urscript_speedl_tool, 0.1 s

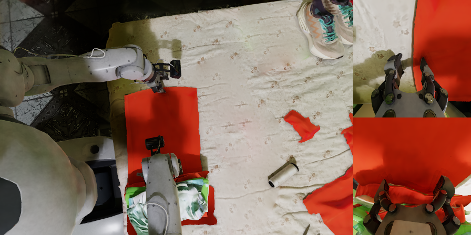R -44 978 30, 1 100 1, 98 -1 21, 121. L -59 976 384, 38 93 3, 7 0 -100, 43. Camera 991, 0 97 24, 100 0 0

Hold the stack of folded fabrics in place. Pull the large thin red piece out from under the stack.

speedl(in_tool([0.000, 0.000, 0.000, 0.00, 0.00, 0.00]), a=5) # right
rq_move(0) # right
speedl(in_tool([0.000, 0.032, 0.006, -0.07, 0.00, 0.02]), a=5) # left
rq_move(255) # left
